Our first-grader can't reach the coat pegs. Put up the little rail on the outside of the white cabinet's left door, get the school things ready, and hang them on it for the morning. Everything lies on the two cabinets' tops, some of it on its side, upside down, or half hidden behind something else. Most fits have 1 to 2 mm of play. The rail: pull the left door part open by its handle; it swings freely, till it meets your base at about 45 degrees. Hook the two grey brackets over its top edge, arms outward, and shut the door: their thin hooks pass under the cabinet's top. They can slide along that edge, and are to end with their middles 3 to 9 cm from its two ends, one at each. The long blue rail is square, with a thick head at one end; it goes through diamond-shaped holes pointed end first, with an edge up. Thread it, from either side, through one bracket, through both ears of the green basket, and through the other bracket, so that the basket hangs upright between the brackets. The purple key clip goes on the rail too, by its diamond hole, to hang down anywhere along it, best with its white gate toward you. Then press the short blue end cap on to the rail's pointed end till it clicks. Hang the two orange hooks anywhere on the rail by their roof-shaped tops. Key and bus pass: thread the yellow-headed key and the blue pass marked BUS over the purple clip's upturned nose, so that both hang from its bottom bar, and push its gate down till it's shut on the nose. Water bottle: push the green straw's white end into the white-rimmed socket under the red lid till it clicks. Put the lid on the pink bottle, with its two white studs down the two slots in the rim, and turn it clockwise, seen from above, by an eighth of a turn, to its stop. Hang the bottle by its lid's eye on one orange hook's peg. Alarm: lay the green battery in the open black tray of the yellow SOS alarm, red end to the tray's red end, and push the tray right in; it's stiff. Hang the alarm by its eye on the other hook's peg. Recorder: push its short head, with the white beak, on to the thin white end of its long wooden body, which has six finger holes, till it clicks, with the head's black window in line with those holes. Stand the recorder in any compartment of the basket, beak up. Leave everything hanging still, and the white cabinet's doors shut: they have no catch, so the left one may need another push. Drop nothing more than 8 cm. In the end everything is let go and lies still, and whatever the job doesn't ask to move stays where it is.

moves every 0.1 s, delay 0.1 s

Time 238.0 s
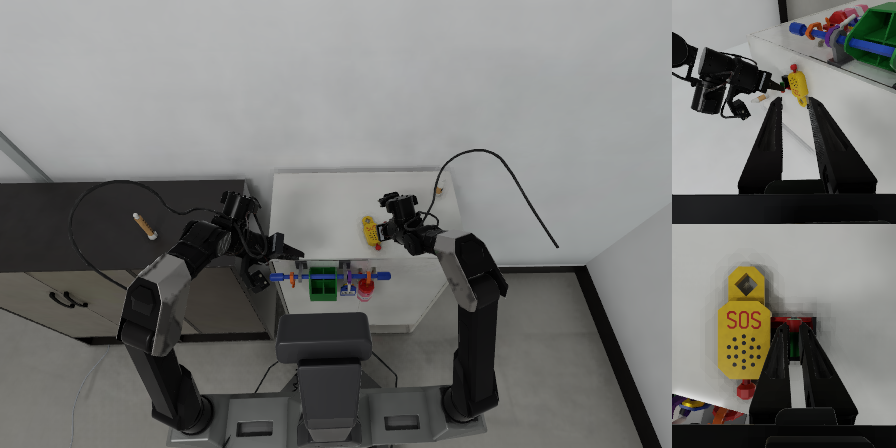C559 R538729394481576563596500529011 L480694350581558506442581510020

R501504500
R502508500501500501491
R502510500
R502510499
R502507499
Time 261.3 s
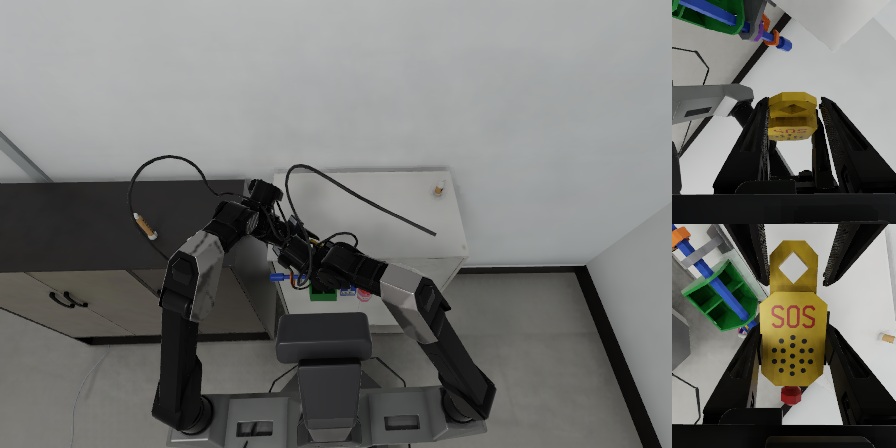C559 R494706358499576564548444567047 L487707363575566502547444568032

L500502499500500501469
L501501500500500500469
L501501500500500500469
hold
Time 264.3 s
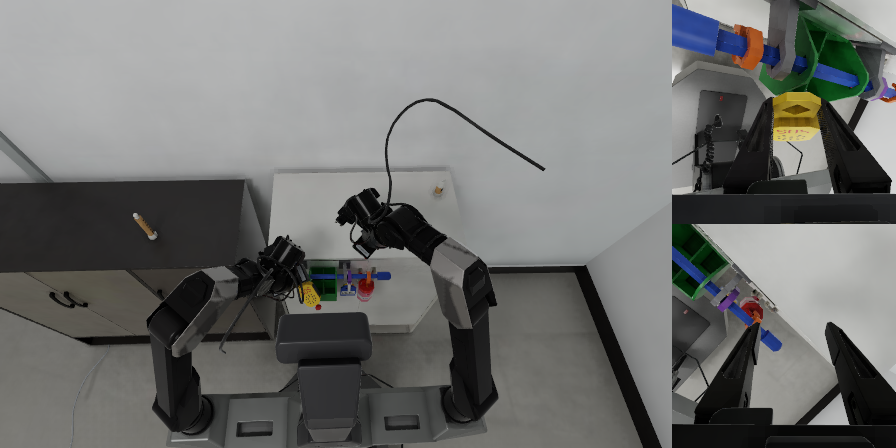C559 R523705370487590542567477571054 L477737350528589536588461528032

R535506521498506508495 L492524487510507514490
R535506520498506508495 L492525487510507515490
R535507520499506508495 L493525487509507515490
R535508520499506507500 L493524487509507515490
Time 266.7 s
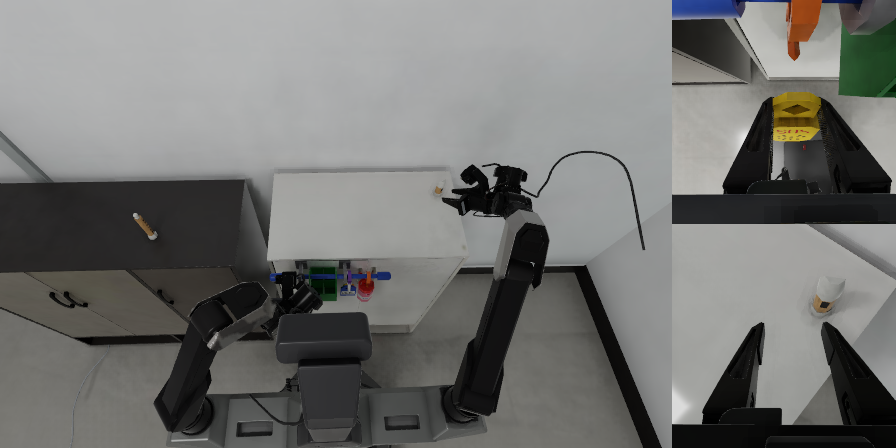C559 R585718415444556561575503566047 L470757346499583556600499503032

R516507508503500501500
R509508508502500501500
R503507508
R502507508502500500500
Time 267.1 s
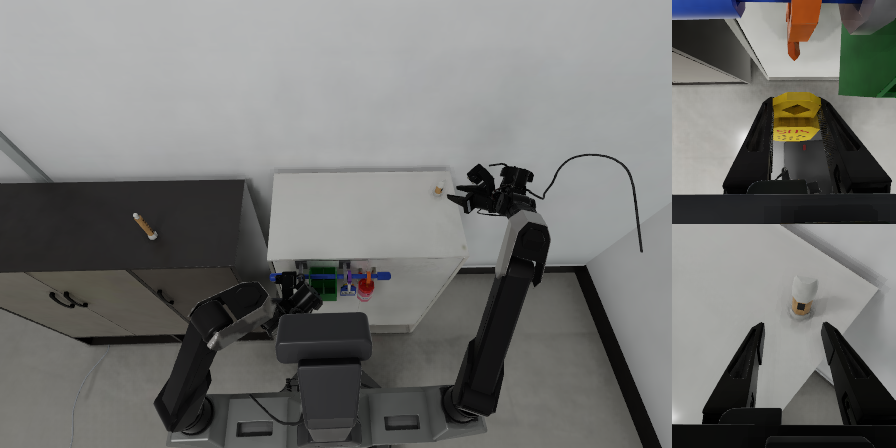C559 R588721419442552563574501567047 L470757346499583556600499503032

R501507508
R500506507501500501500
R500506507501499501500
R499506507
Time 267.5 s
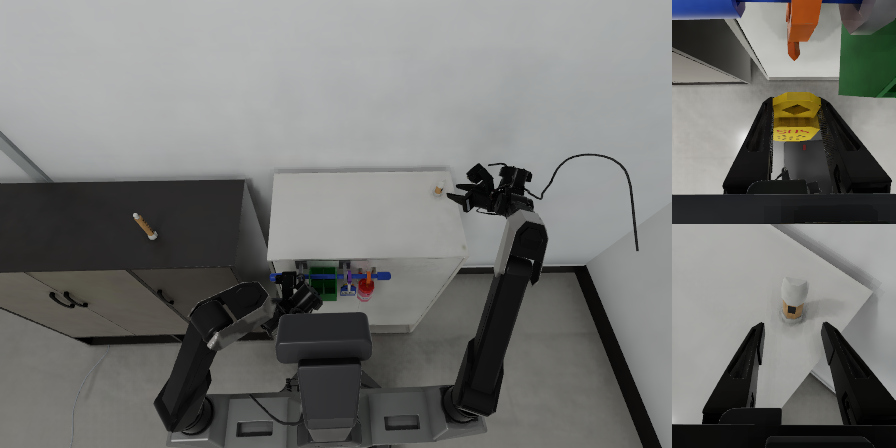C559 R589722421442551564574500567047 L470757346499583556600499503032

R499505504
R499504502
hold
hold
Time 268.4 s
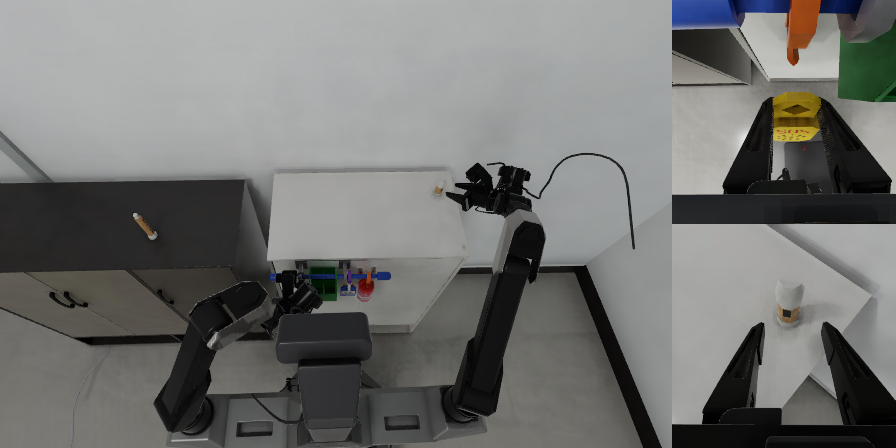C559 R589723423442550564574500567047 L470755348498582557600500502032

L499495513
L500500510
L500503509
L500505507
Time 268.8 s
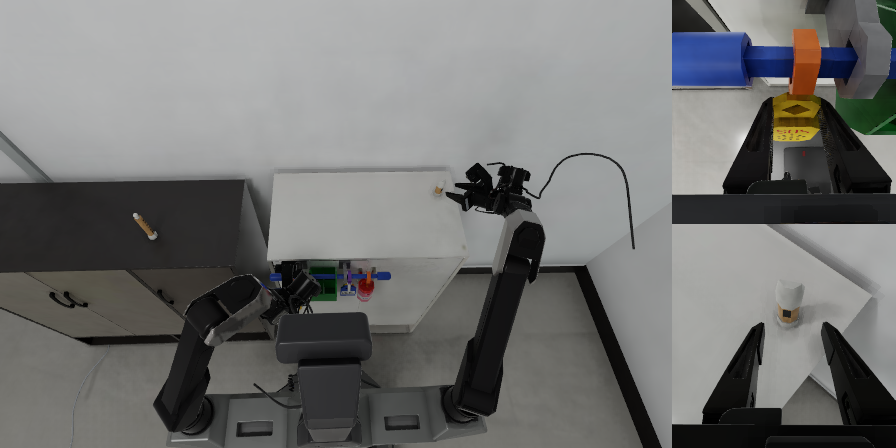C559 R589723423442550564574500567047 L470754354498582557600500503032

L500506506
L500507504501500500490
L500507505503500500490
R496502503501506500500 L500506504509500500490
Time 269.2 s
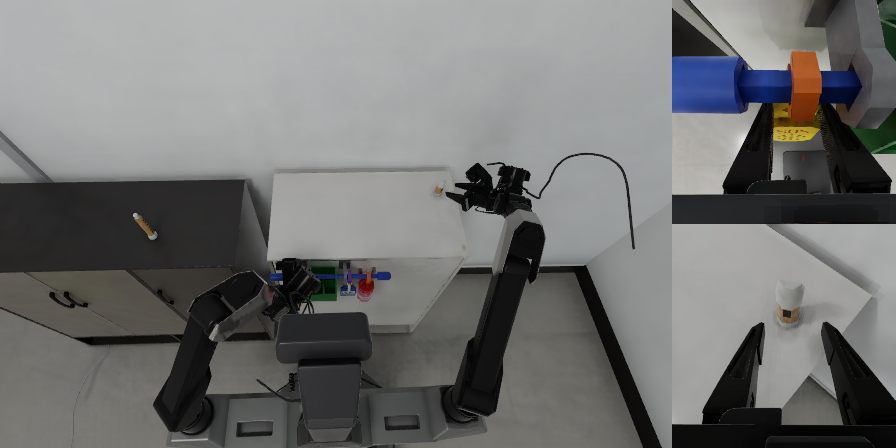C559 R589723423443550565575500566047 L470755357499579561600499504032

R492505506500511499500 L499506502514500501490
R485507506500513499500 L499507500516501501490
R483503509501513499500 L500507498515502501490
R486504509501507499500 L499506499514501500490
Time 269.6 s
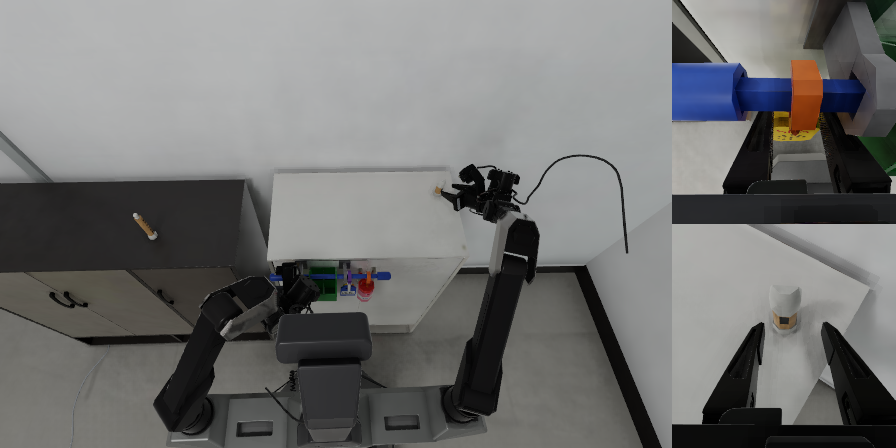C559 R584727426455551573585500552047 L470756359498563578600499504032

R489505509 L499504499514500500490
R494507510 L500506499511501501490
R496509510 L500508499507501501490
R498507506499500500460 L499506498
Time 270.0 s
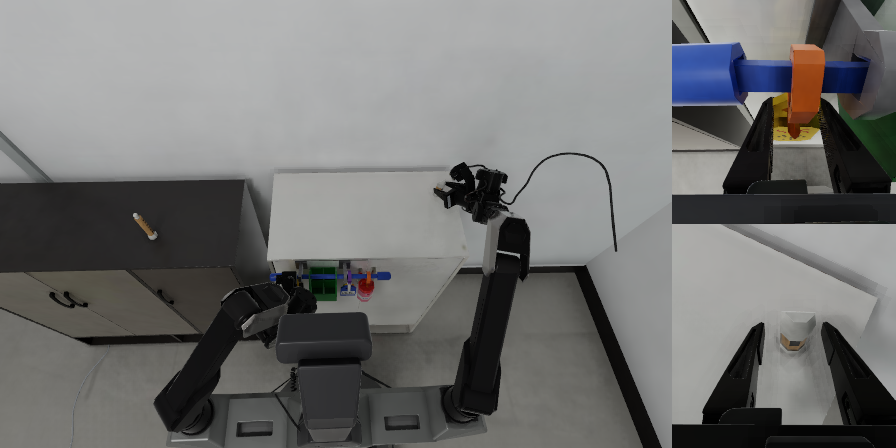C559 R582728429456550574586499551047 L470757360497551586600499504032

R499504503499500500460 L500504497
R501502501500500500468 L501501498
R501501500500500500479 L501501498
R501501500500501500479 L500501498
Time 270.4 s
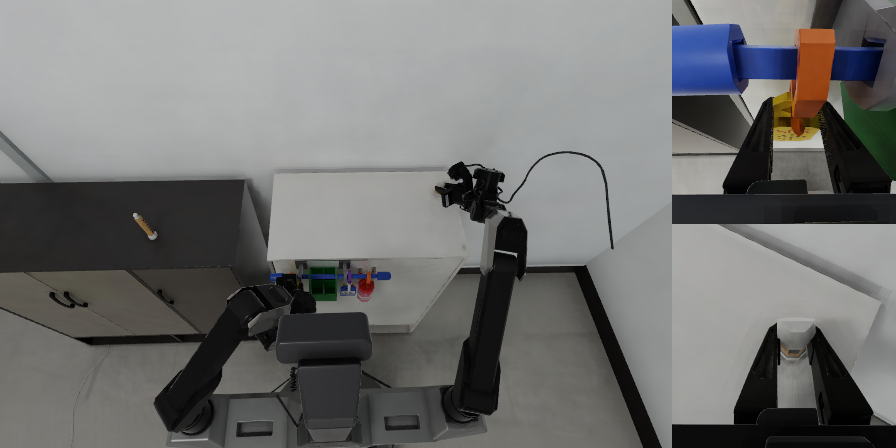C559 R582729430456551574586499552023 L469758360497551586600499504032

R501502500500501500479 L500501498
R501492498
R501484497
R501479498
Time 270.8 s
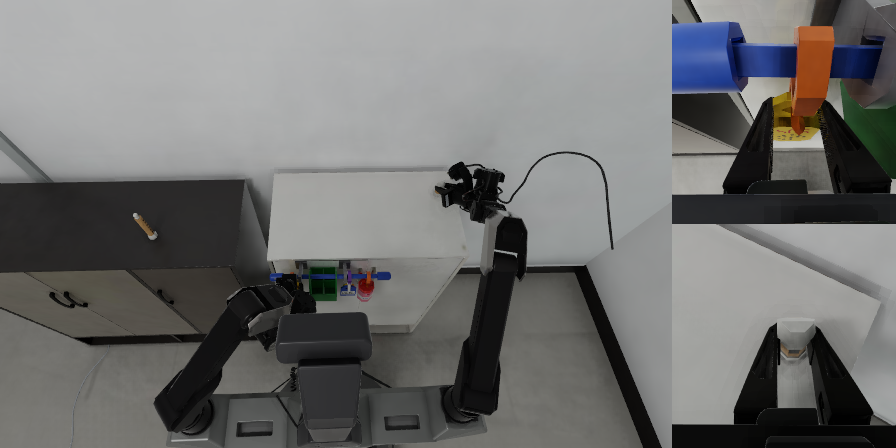C559 R581728429456552573586501552023 L469758360497551586600499504032

R501480500
R502482500
R502486499
R502486500
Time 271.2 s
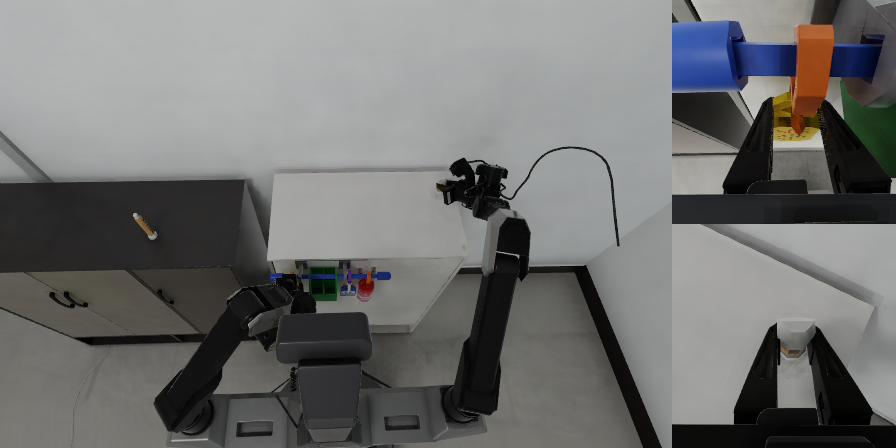C559 R581723429456551573586500552023 L469758360497551586600499504032

R501486500
R501487500
R501487500
R502487500
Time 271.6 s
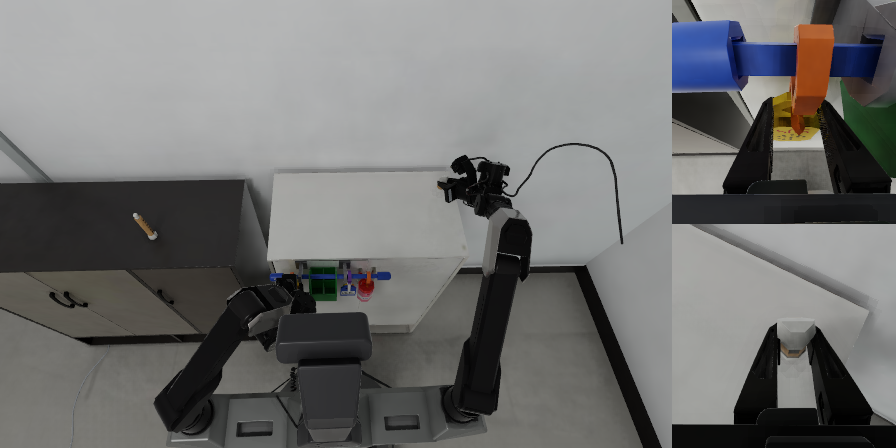C559 R581720429456551573586500552023 L469758360497551586600499504032

R501490500
R501493500
R501495500
R501496500
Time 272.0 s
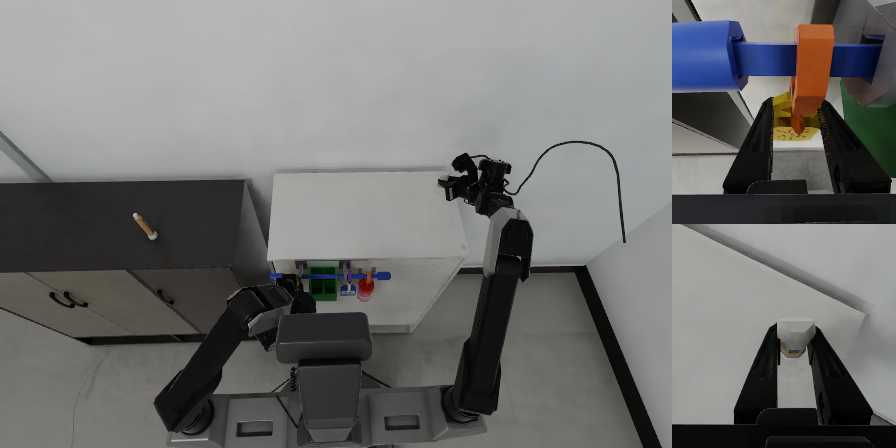C559 R581718429456551574586500552023 L469758360497551586600499504032

R501496500
R501496500
R501497500
hold
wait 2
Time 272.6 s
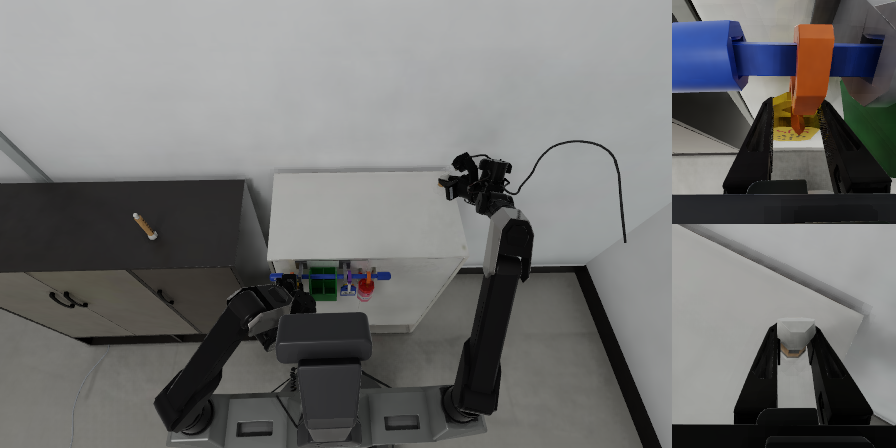C559 R581718429456551574586499552023 L469758360497551586600499504032

hold
L500500500500500500522
L500500500500500500522
L500500500500500500519
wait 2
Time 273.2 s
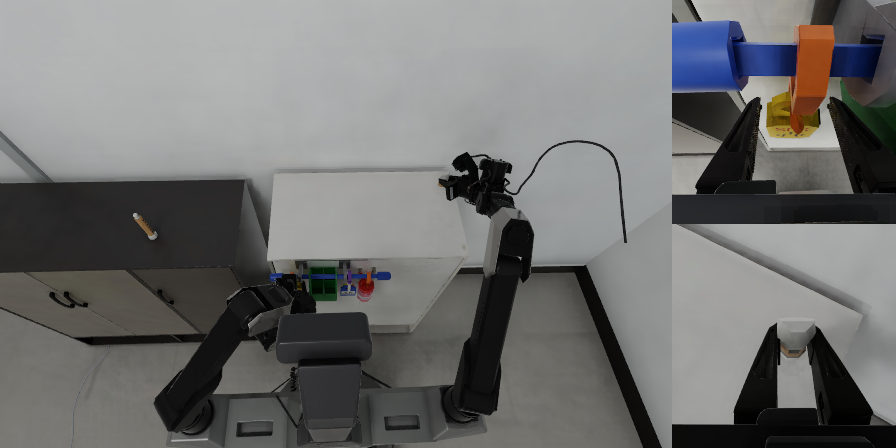C559 R581718429456551574586499551023 L469758360497551586600499504052

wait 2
L500493488
L500486476
L492482476498502501500
L483482482496503503500
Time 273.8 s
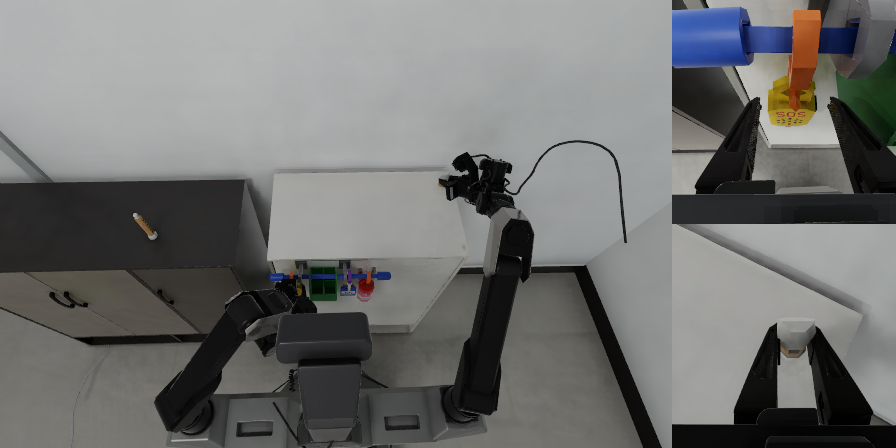C559 R582718429456551574586499551023 L469754353498552586600500502053

L471485491494502505500
L466487497493502505500
L463487500494501504500
L462487500495500503500
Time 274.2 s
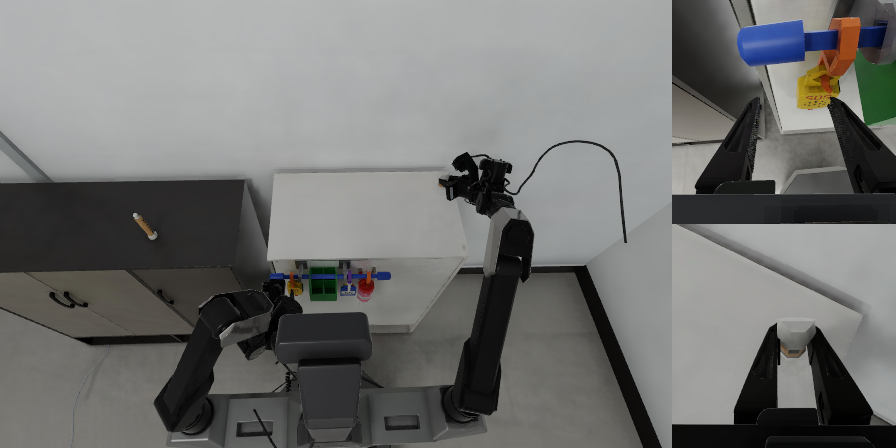C559 R582718429456551574586499551023 L457748350499559580600507497053

L463488500495500502496
L463488500496499502500
L463487500497498501500
L463487499497498501500
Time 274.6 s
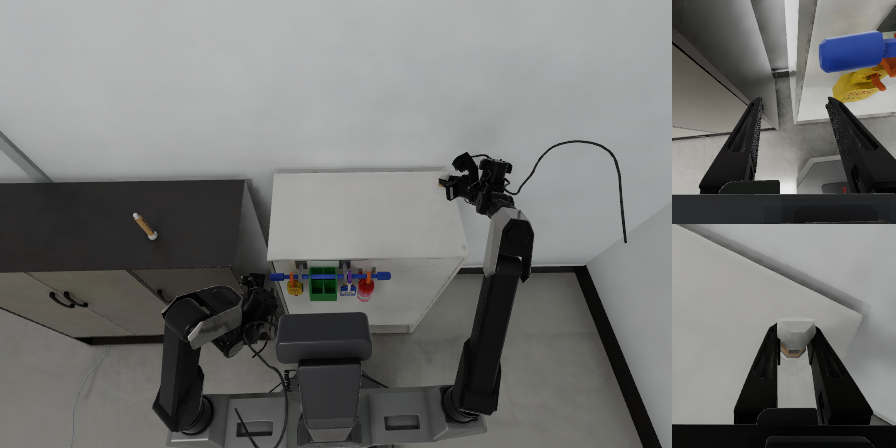C559 R582718429456551574586499551023 L445744349498563577600509495049

L462487499498498500500
L463487500499497500500
L463488500500496500495
L463488501500496499495
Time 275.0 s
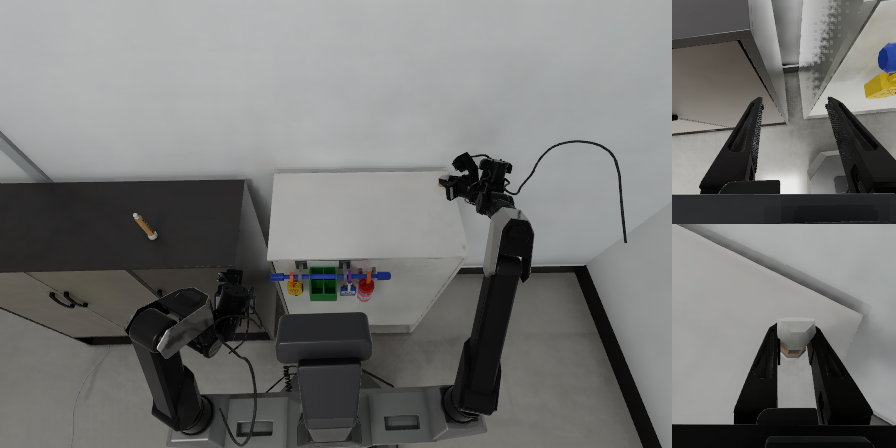C559 R582718429456551574586499551023 L432739349497565576600509496047

L463488501501495499500
L462487502502494499500
L463487503502494499500
L463487504503493499500
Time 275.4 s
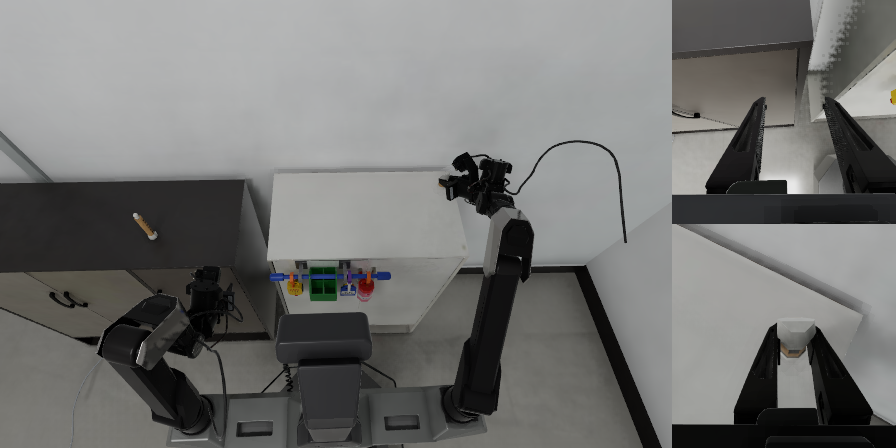C559 R582718429456551574586499551023 L417734349494563577600508502045

L464487506504494498500
L464486508505494498500
L462486509505493499500
L463486510506494499500
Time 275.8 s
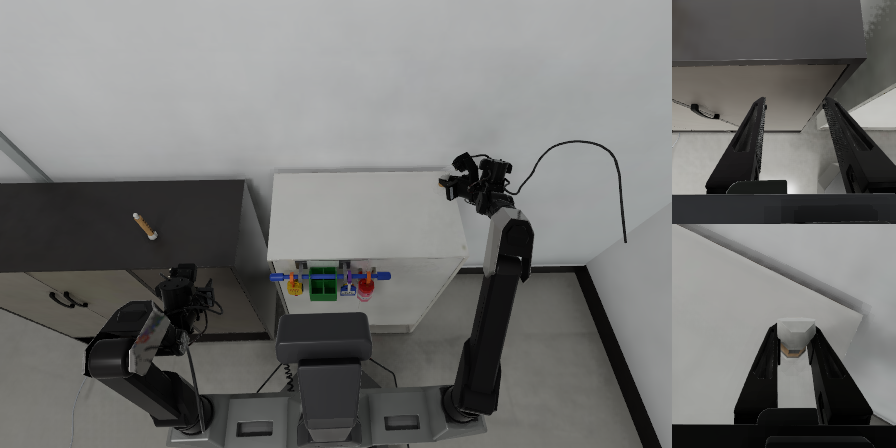C559 R582718429456551574586499551023 L404730351491559580600505508045

L464487511506495499500
L464488512506495499500
L465488515506496498500
L465489516507497498500
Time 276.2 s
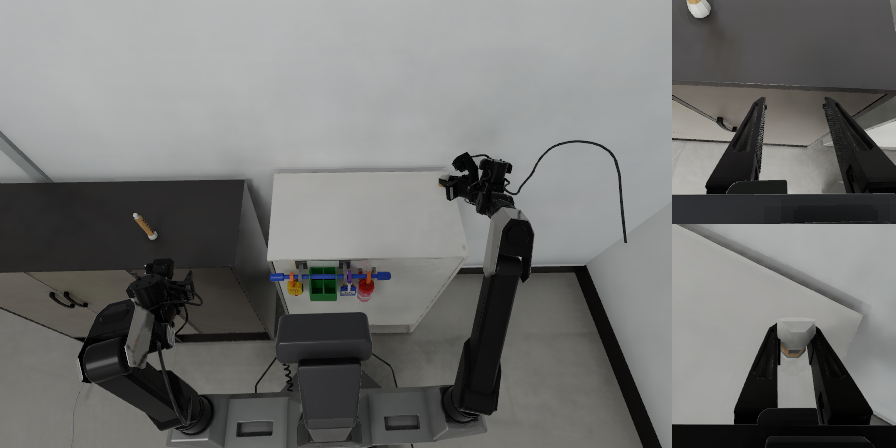C559 R582718429456551574586499551023 L394726355489553584599503511045

L465489517507498499500
L466490518507499498500
L467489520508501498500
L467489521509501499500
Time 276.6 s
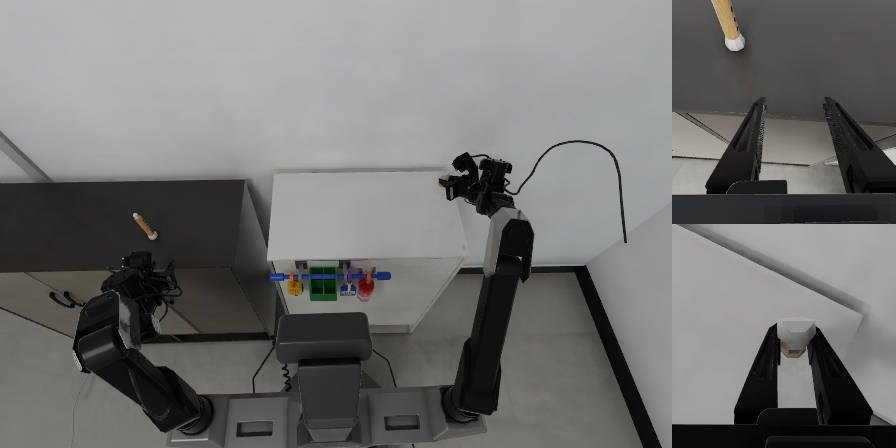C559 R582718429456551574586499551023 L381721362492543590600499510045

L467490521509502500500
L468490520509503500500
L478494512505501500500
L481495511504501501500
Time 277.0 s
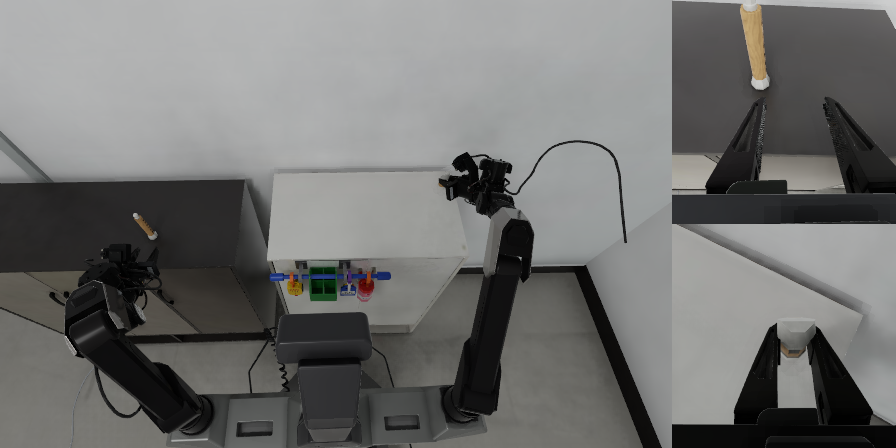C559 R582718429456551574586499551023 L371718368494535593600498507045

L483494512505503501500
L479495513506503501500
L485497508504501501500
L490499508502500501500
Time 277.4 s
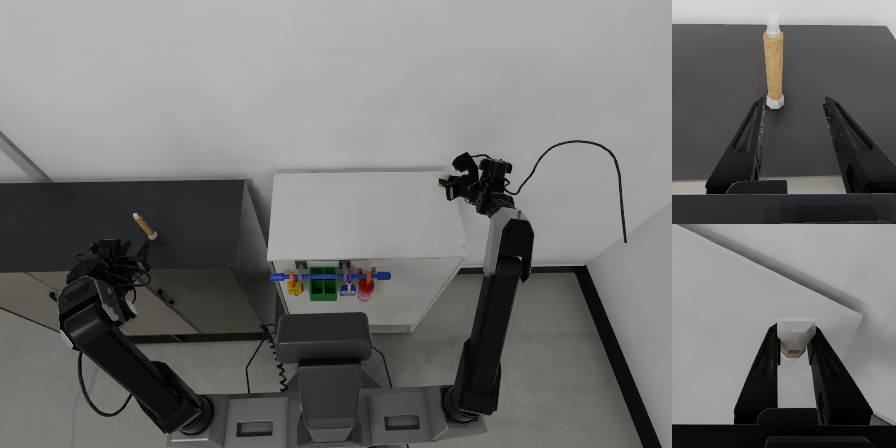C559 R582718429456551574586499551023 L366716372498529596600499502045

L494500510
L495500510501501500500
L496501509
L497502508501501499500
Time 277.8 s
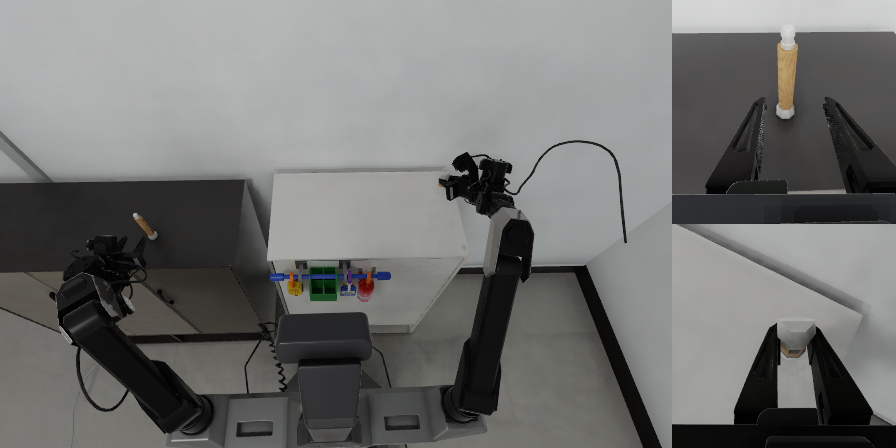C559 R582718429456551574586499551023 L364716375499527596600500501045

L498502508
L498501508501501500500
L498499507
L498500504
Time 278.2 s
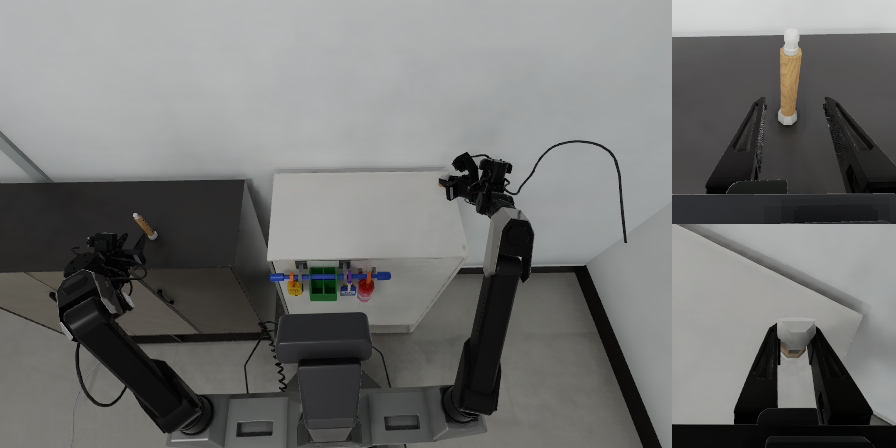C559 R582718429456551574586499551023 L363716377500527596600501500045

hold
hold
hold
hold
hold
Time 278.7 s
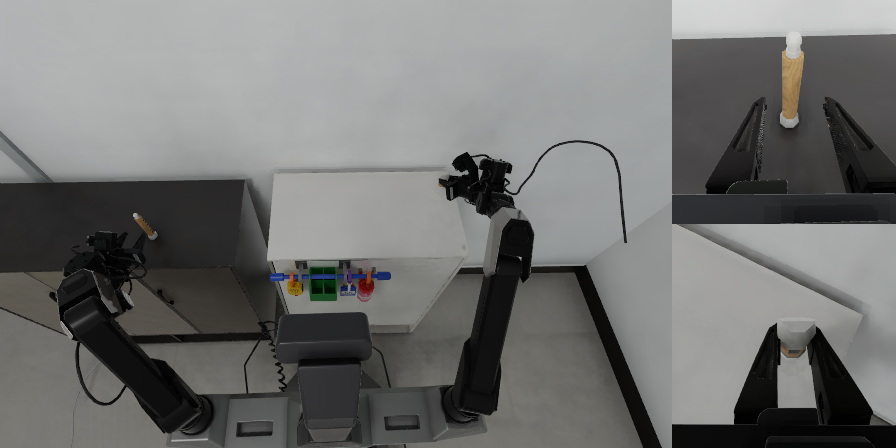C559 R582718429456551574586499551023 L363716378500526596600501500045

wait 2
L501504512
L501507523501500499500
L502508525
L501507520
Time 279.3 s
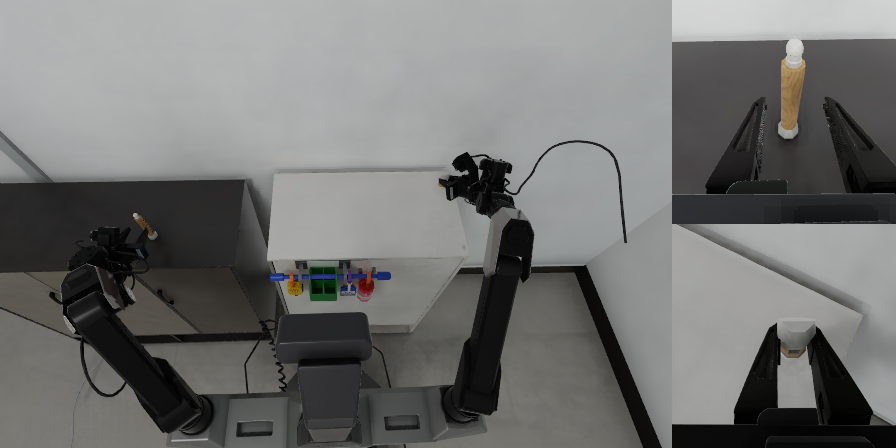C559 R582718429456551574586499551023 L364718385501526597600499500045

L501504517
L501504516
L501503509500500500460
L500502503500500500460
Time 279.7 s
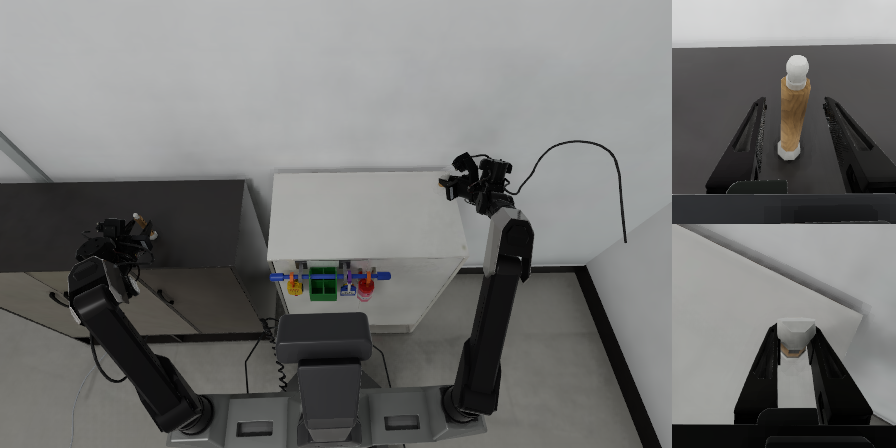C559 R582718429456551574586499551023 L364719390501525597600500499025

L499500500500500500469
L499500500500500500483
L498500500500500500483
L498500500500500501483
L499488498
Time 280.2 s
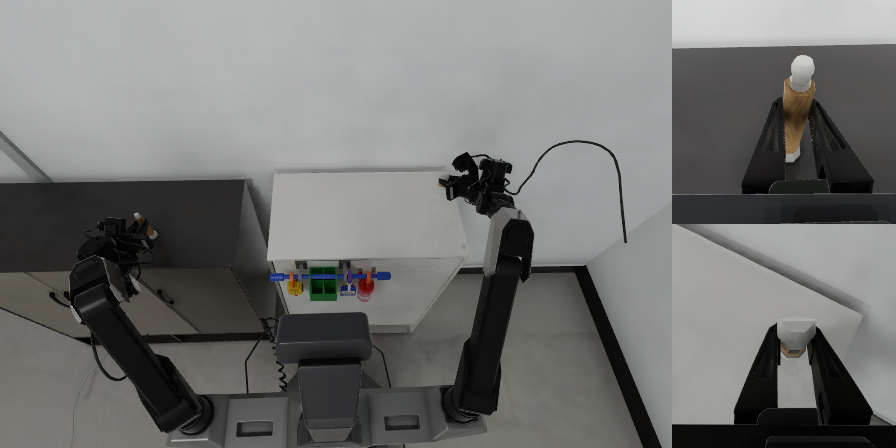C559 R582718429456551574586499551023 L364720390501526597600499499018

L499476497
L500467497
L500463497
L500476498
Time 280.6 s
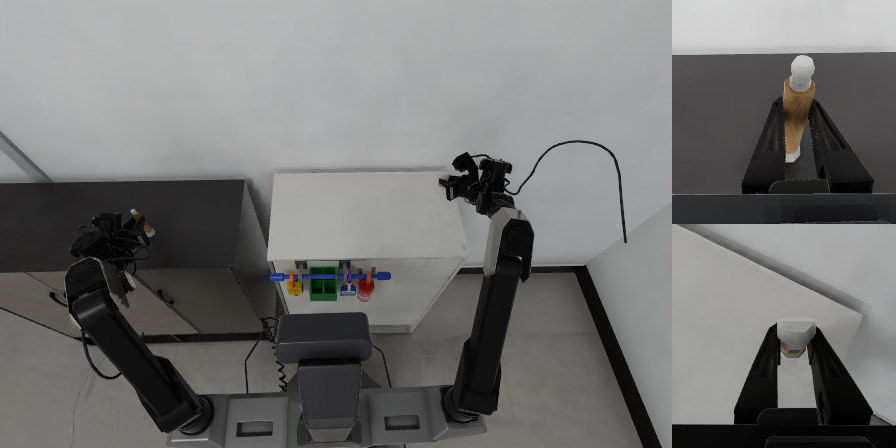C559 R582718429456551574586499551023 L364710389501526597600499499018

L499489499
L499498499
hold
hold
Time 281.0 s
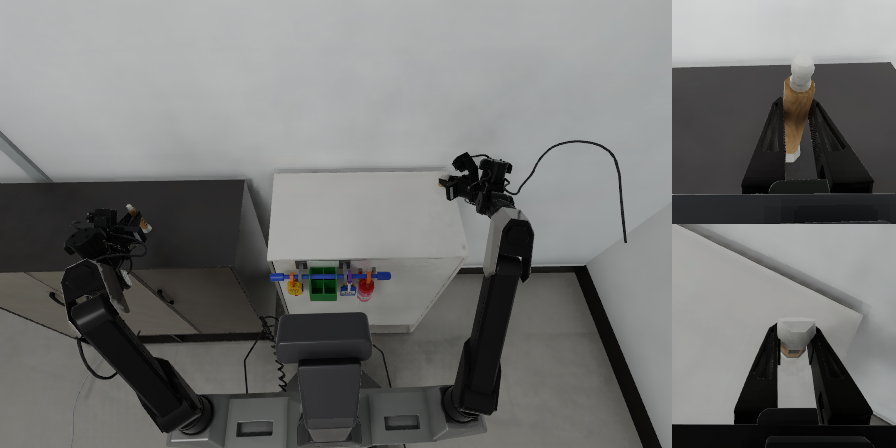C559 R581718428456551574586500551023 L364708389501526597600499499018

R488496493499499500490 L513500495499500500490
R475493487497499501490 L528501491498501499490
R467488483497498501490 L538501489497503499490
R463484483498497501490 L539499490498504500490
R465485483498498501490 L538500489498504500490
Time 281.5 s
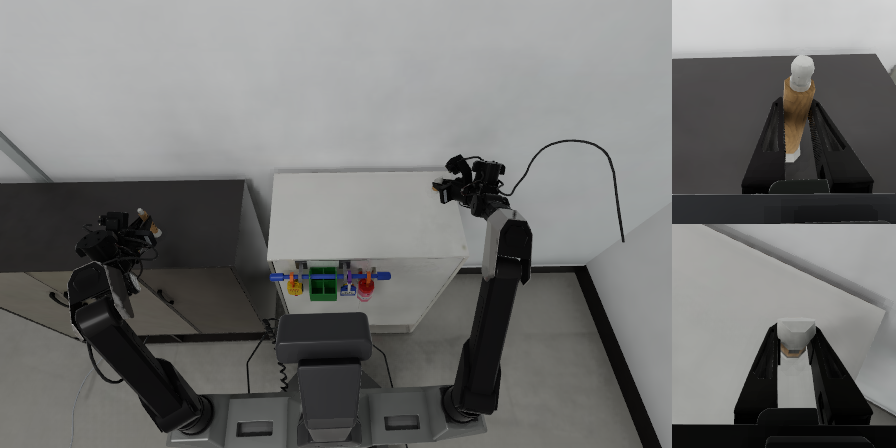C559 R573716423455554571585503552023 L375709386503529596600499497018

R465486483498498500490 L538501489498504500490
R465487482499497500490 L538501489498504500490
R465486482499496501490 L538500490498504500490
R465487482499497501490 L538500489498505500490
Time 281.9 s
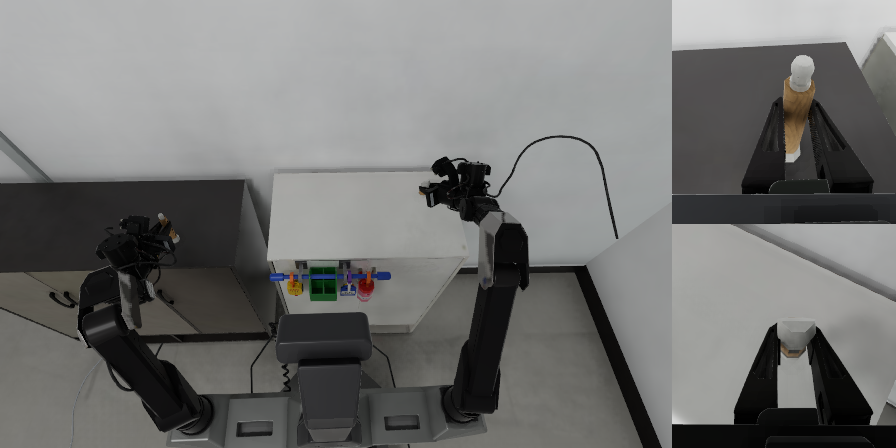C559 R561712416453556568584505554023 L389710382508532594600499492018

R466487482499497500490 L538500489499506500490
R464488481499496500490 L538501489499506500490
R465487482500496500490 L538501489499506500490
R465488482500496501490 L538500489499506501490
